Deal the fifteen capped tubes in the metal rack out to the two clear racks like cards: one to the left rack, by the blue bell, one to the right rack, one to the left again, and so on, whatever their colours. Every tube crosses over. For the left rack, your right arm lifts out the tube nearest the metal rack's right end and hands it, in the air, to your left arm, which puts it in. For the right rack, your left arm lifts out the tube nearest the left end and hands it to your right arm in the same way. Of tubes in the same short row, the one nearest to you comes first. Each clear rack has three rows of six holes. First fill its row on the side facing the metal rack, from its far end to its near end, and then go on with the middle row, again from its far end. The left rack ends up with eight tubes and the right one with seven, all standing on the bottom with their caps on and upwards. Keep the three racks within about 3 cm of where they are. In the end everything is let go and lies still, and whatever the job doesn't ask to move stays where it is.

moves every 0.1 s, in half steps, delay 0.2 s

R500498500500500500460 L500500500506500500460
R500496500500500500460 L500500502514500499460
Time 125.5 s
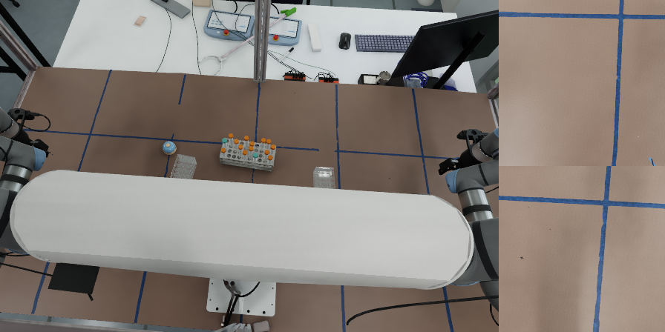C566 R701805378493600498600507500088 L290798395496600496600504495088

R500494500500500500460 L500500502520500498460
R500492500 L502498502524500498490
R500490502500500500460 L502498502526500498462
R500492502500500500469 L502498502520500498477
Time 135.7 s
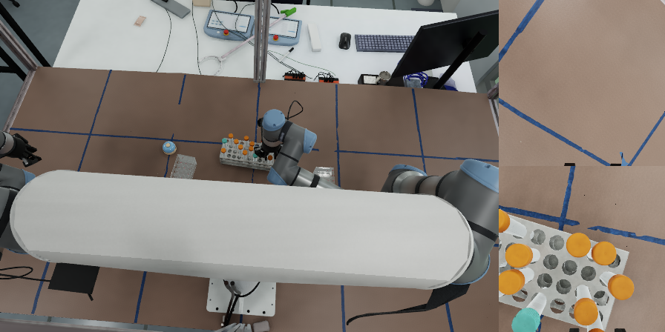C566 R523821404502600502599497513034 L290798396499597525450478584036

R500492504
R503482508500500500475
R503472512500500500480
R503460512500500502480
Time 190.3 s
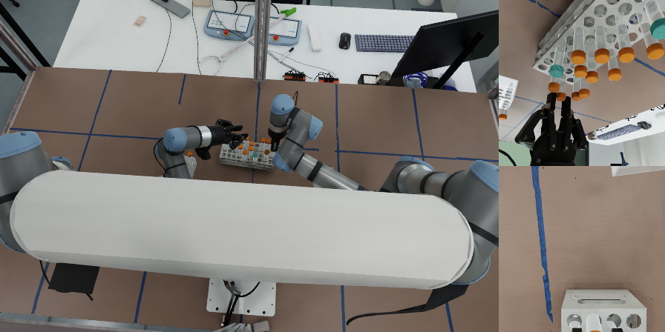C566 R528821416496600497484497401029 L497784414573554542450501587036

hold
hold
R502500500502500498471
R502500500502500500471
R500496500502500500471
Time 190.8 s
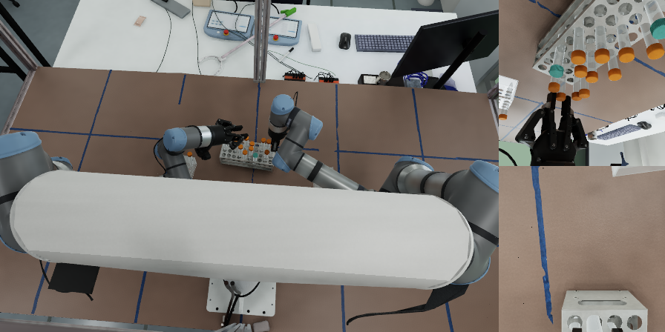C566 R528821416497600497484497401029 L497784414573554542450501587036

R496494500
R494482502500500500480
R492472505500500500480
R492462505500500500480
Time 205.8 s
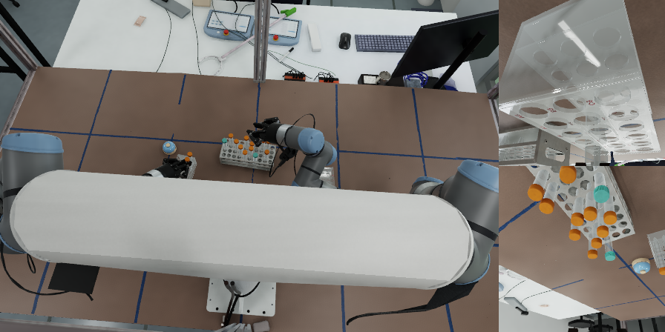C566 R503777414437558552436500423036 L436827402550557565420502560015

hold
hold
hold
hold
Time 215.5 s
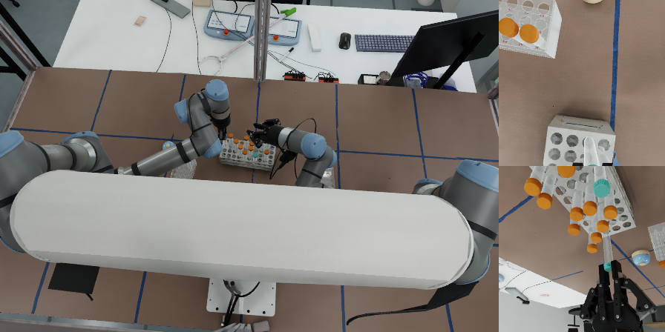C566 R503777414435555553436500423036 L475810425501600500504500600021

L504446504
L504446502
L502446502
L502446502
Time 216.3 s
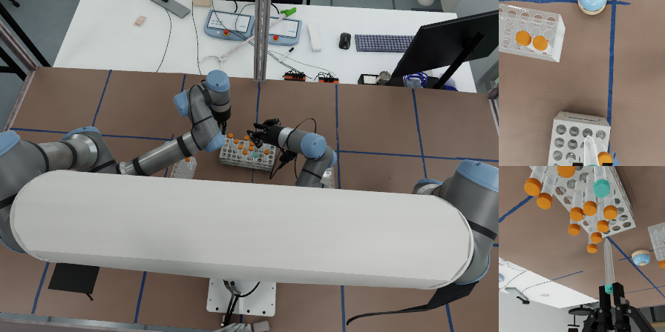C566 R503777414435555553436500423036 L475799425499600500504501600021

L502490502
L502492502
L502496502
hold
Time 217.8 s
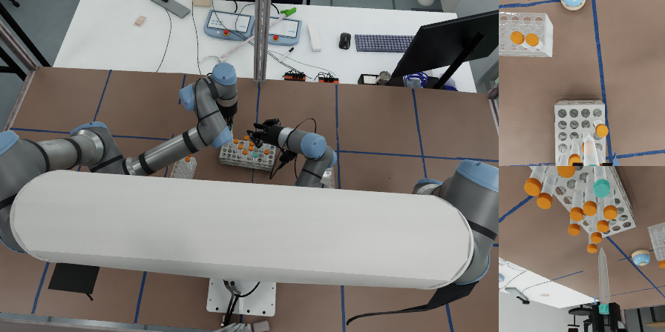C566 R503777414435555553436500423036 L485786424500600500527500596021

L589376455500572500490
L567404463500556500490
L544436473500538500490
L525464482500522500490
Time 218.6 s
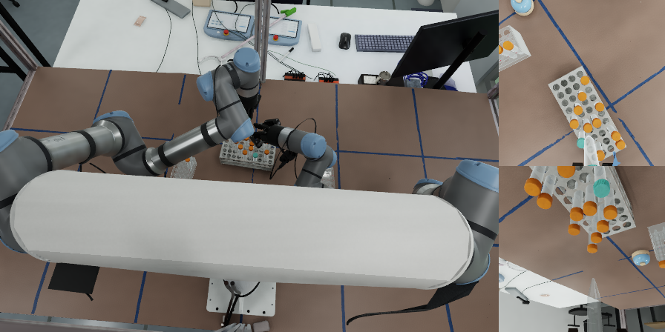C566 R503777414435555553436500423036 L500765417501600500563500577021

hold
hold
hold
hold
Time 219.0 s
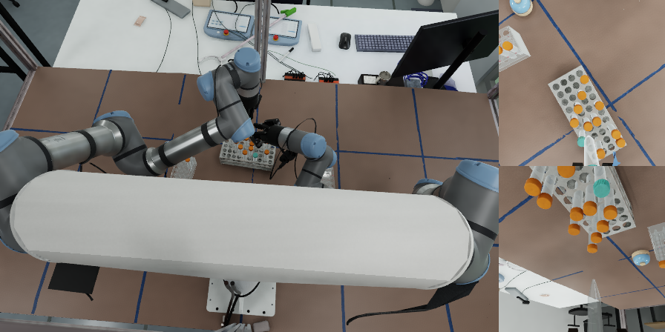C566 R503777414435555553436500423036 L501765416501600500564500577021

hold
R494490504
R489480509
R483470513
R479464518
R481464517
R485472513
R491482509
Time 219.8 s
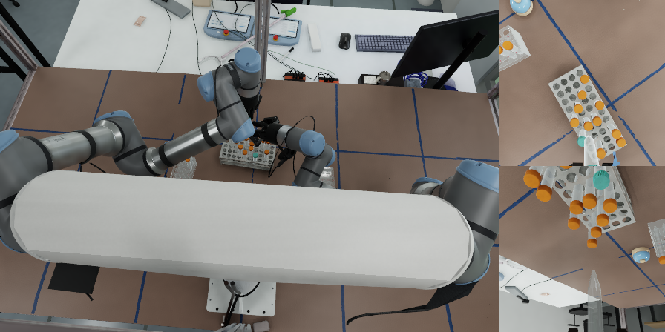C566 R501774415435555553437500423036 L501765416501600500564500577021

R494490504
R498494504
R500496502
hold
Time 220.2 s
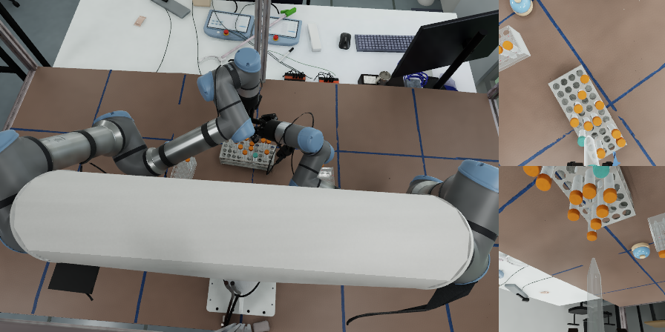C566 R499772416435555553437500423036 L501765416501600500564500577021

hold
hold
hold
R500502498502500502464
R500502498502500502464
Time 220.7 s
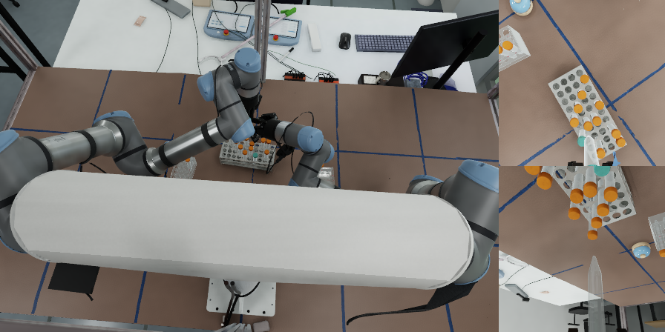C566 R499771417436555553436500423036 L501765416501600500564500577021

R500500498502500502464
hold
R500504498500500500473
R500502500500500498486
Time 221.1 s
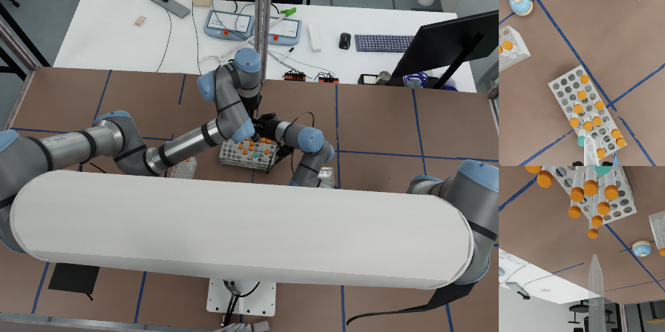C566 R500771417435554554436500423015 L501765416501600500564500577021

R500502500498500498486
R500502500498500498486
L500500500500500502515
L500500500500500502515
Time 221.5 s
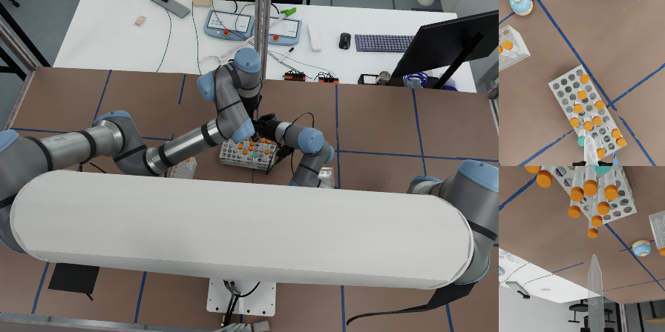C566 R500771417435554554436500423015 L501765416501600500564500577021

L498488502500500500515
L496476504500500500515
L498476504500500500511
L500478502
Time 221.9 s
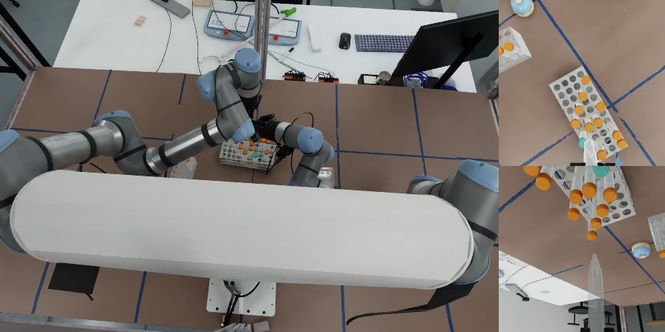C566 R499772416435555553436500423015 L500765417500600500564500577036

L502484500
L504490498
L504492498
L504494498
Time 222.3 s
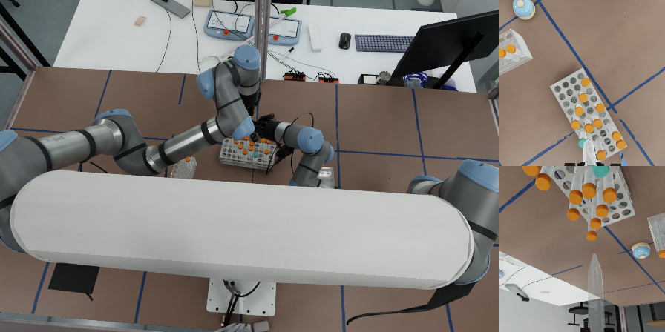C566 R499772416435555553436500423015 L500763417500600500564500577036

L504496498
L504496498
hold
hold
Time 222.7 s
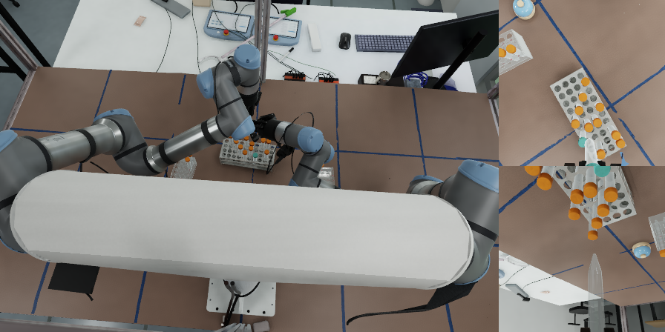C566 R500772417436555553436500423015 L500763417500600500564500577036

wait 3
R510512497
R539542487500508500490
R586586473498518500490
R641632453496530500490
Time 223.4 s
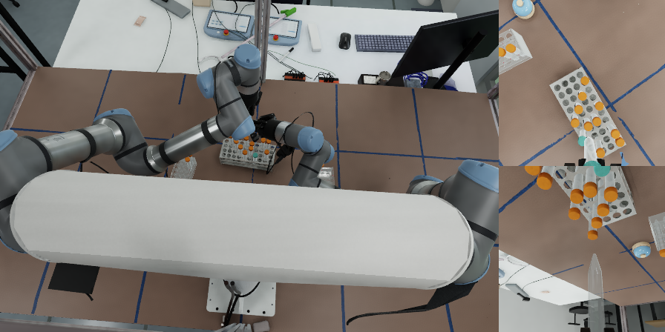C566 R500772417436555553436500423015 L500762417500600500564500577036

R695664431496540500490
R668634439496534500490
R703636424498538500490
R732626410498540500490
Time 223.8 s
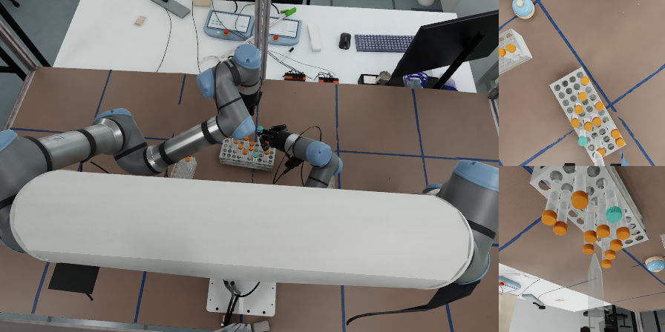C566 R517788411443555560427499432015 L500762417500600500564500577036

R689596425500532500490
R716586415500536500490
R726568413502536500490
R734552410504536500490
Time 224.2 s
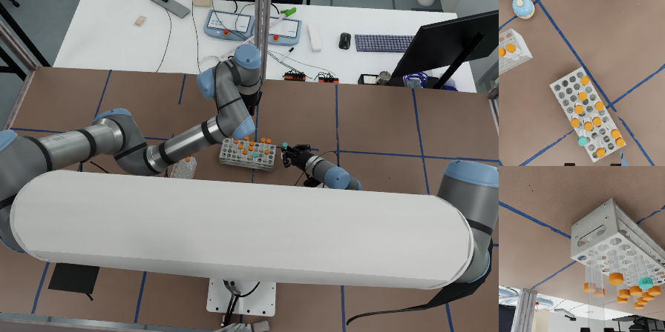C566 R542802402452556568417498444015 L500762417500600500564500577036

R718534417506534500490
R672518435506526500490
R615508457504516500490
R568504475502510500490
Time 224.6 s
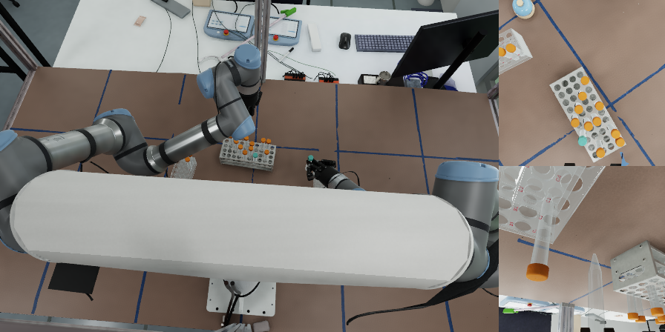C566 R568808392463554575410499456015 L500762417500600500564500577036

R535502487
R517502493
R510502495
R506502498
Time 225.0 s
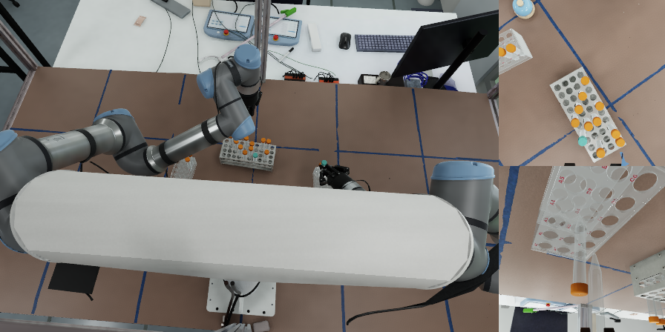C566 R576808389466554577408500460015 L500762417500600500564500577036

hold
hold
hold
hold
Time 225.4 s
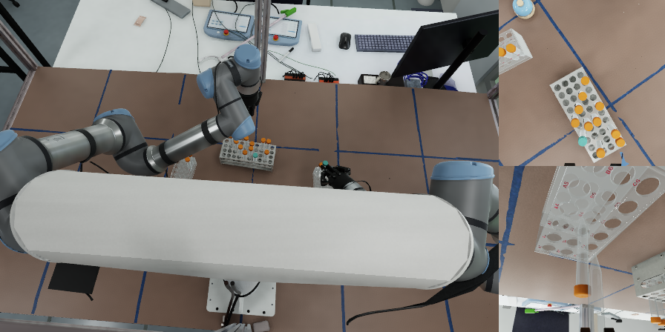C566 R577808389466554577408500460015 L500762417500600500564500577036

hold
R500510504 L498512498500488500500
R502518506502500502490 L494524496500478500500
R502528506 L494534494498470496500
R502534506 L491540493495464492500
R500536504 L493542490491464487500
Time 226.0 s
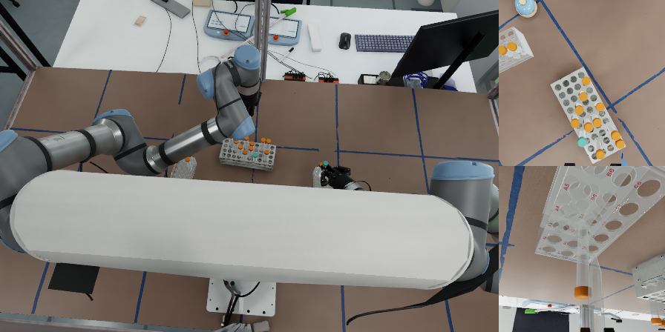C566 R577809389466554577408499460015 L500764417500600500559500580036

R500538502 L493544490489464481500
R500538502 L493542490488464477500
R500538500 L491540493488464475500
R498530500 L494528494491474481500
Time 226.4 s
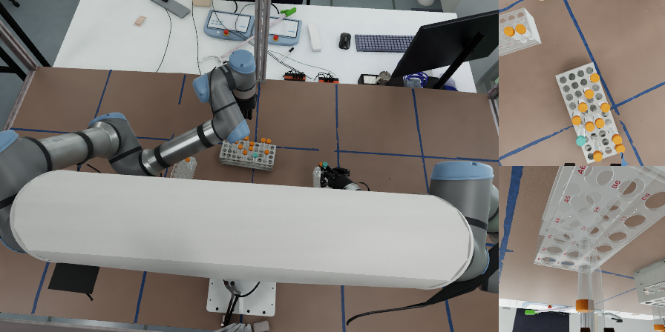C566 R577814389466553578408499460015 L499770416506600497547500588036

R498528500 L494526494492474479500
R498526500 L494526494492474479500
R498520500 L496518496495478482500
R500520500 L496518496494476480500
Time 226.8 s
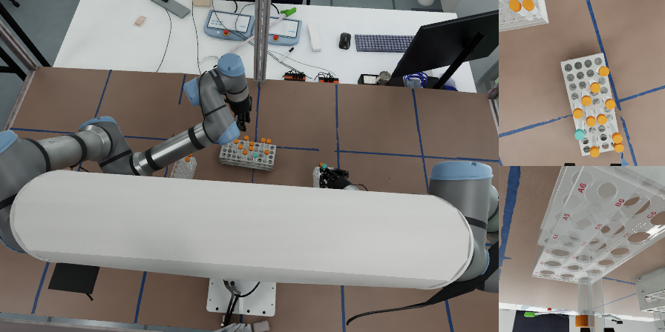C566 R577817389466553578408499460015 L498774415516599494535500593036

R500520500 L496518496492474479500
R500516502 L498514498495480482500
R500516502 L498514498494476480500
R498518502 L498514498494474478500
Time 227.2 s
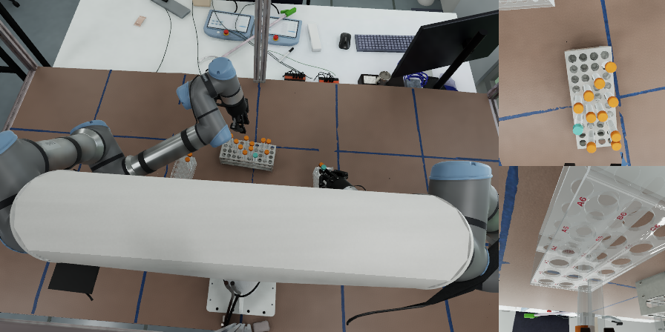C566 R577820389466553578408499460015 L498777415524597493526500597036

R498514500 L498510498497480482500
R498514500 L498510498496476480500
R498514500 L498510498496474478500
R500514500 L498510498498472476500
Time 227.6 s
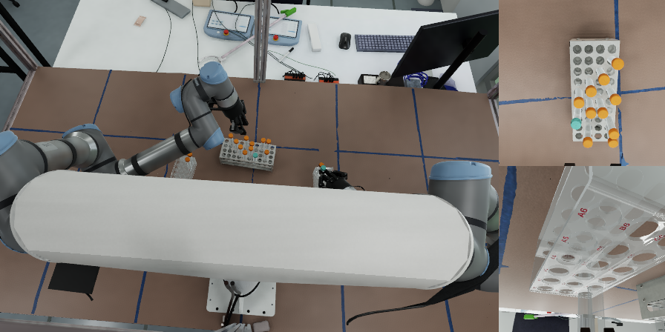C566 R577821389466553578408499460015 L498779414532594494516500599036

R500514500 L498510496498468474500
R500514500 L500510496498468472500
R498514500 L500510496500466470500
R498512500 L500508496500466470500
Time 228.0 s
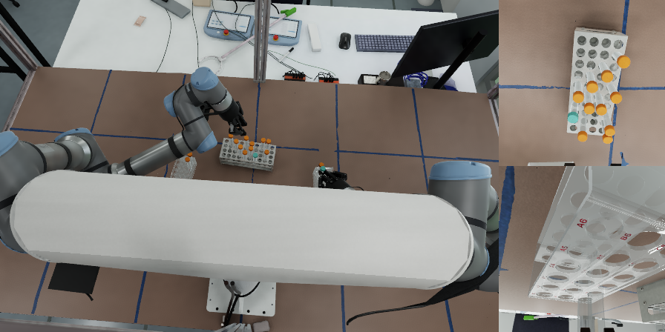C566 R577823389466553578408499460015 L497780415542591498504500600036

R498512500 L500508496502466470500
R498510502 L500506498502466470500
R500510502 L500506498504466470500
R500508502 L502504498504466470500
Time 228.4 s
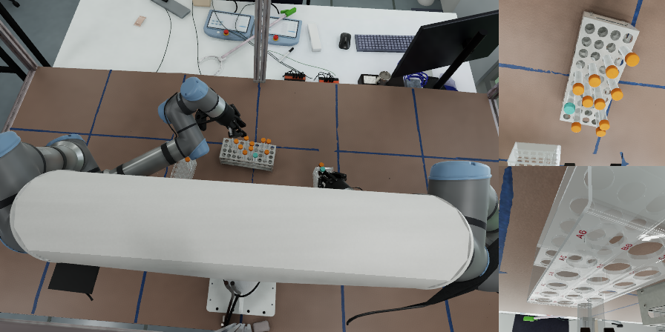C566 R577824389466553578408499460015 L497782414553585505490500599036

R500508500 L502502498506466471500
R498508500 L502502498508466471500
R498508500498500500490 L502502498508466471500
R498508502 L500502500510466471500
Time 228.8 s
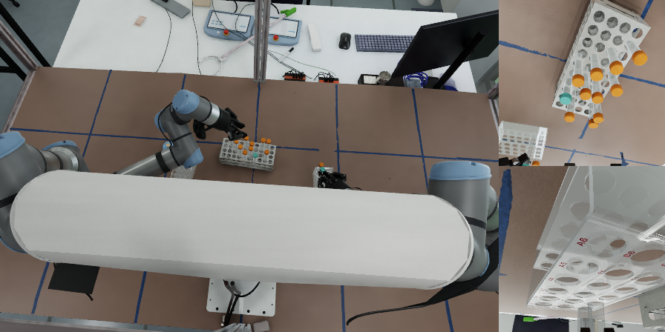C566 R577825389466553578408499460015 L497783414561578515475500597036

R498508502498500498490 L500502500510466471500
R498508502 L500502500510464471500
R500508504498500496490 L500502500512464473500
R500508504 L500500498514472469500
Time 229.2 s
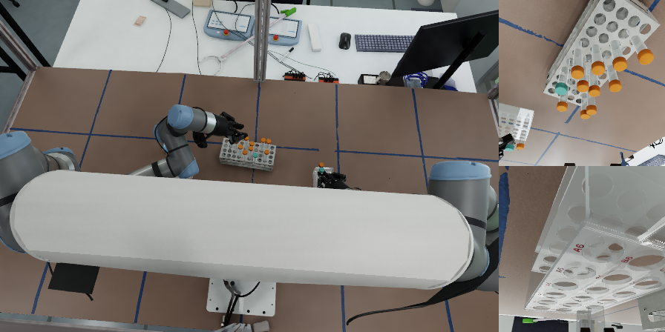C566 R577826389466553577408499460015 L497784415566569528462500592036

R500508504496500496490 L500500498516478467500
R500506502 L500498498514486473500
R500504502 L500500498509492481500
L500500500505496490500
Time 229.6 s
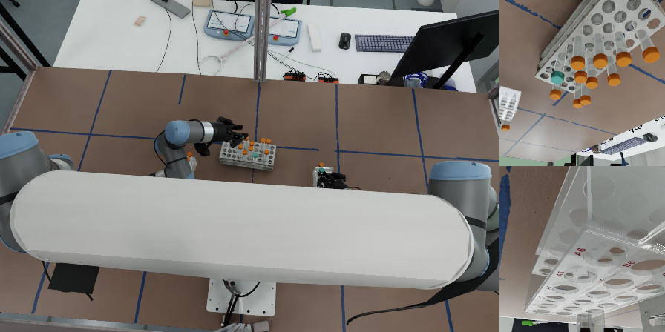C566 R577827389467555577408500460015 L497784415571559539451500587036

hold
hold
hold
hold
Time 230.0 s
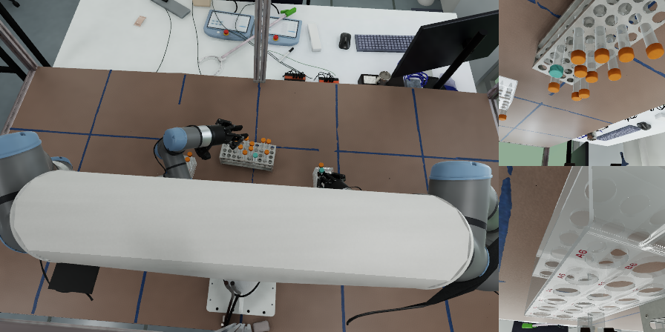C566 R577827389467556576408500460015 L497784415572555542450500586036

hold
hold
hold
R500500500502500500514
R500498500502500500514
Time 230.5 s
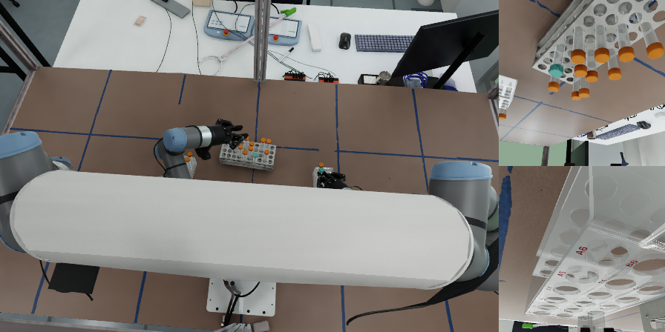C566 R577827390467556576408500460015 L497784415573554542450500586036

R503494490502500500514
R508492479500500500514
R512486473494500498513
R514478471488500495500
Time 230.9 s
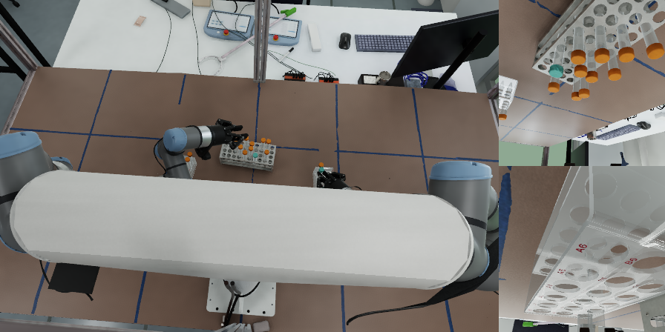C566 R577827389467555577408500460029 L497784415573555542450500586036

R512474473473500488500
R510470475459500483500
R509466483450500478500
R509462487444500476500
